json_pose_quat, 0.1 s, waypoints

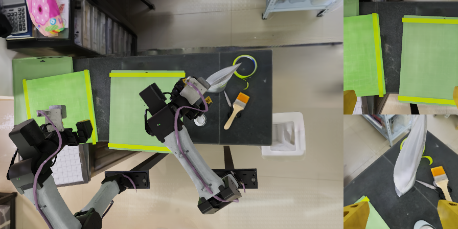R 354 -139 245, 45 -48 -75, -72 -69 1, 70. L 275 280 308, 46 0 -89, 0 -100 0, 94. Camera 289 -211 1055, -1 20 -98, -6 -98 -20
{"right": {"position": [0.354, -0.139, 0.245], "rotation": [0.143, 0.861, -0.367, 0.321], "gripper": 0.070}, "left": {"position": [0.275, 0.280, 0.308], "rotation": [0.001, -0.972, -0.001, -0.236], "gripper": 0.094}}

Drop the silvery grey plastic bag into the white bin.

{"right": {"position": [0.360, -0.154, 0.241], "rotation": [0.159, 0.851, -0.376, 0.332]}}
